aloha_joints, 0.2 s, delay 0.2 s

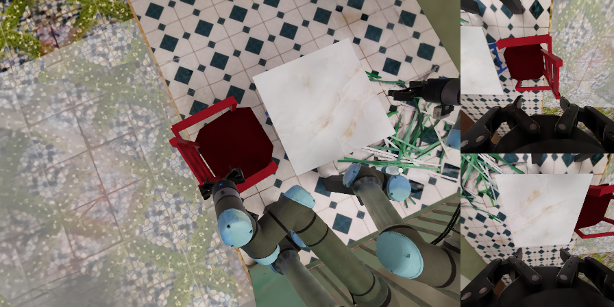R joints 48 -125 111 -98 -71 -35, 388 -281 406, 47 2 -88, 4 100 5, 88. L joints 109 -113 106 -109 -100 18, 374 455 409, 46 -1 -89, 0 100 -1, 88. Camera 349 422 1197, 9 -4 -99, -41 -91 0
[1.903, -1.977, 1.850, -1.907, -1.743, 0.306, 1.00, 0.830, -2.176, 1.935, -1.702, -1.240, -0.604, 1.00]

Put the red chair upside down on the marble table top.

[1.903, -1.977, 1.850, -1.907, -1.743, 0.306, 1.00, 0.996, -2.066, 1.950, -1.764, -1.245, -0.324, 1.00]
